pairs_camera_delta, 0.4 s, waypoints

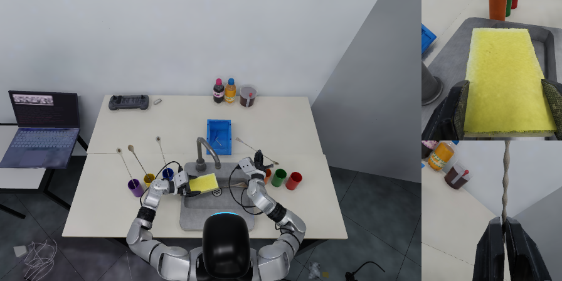R 197 48 1012, 16 -82 54, 65 -33 -69, 4. L -54 185 1032, 90 0 44, 26 81 -53, 58. Camera 1086, -1 -54 -84

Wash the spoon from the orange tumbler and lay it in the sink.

R: position x=-33 y=+47 z=+11 rotation rx=+8.4 ry=+20.4 rz=-24.7 grip=-4 | L: position x=+41 y=-8 z=+2 rotation rx=-0.4 ry=+0.0 rz=+0.9 grip=-23
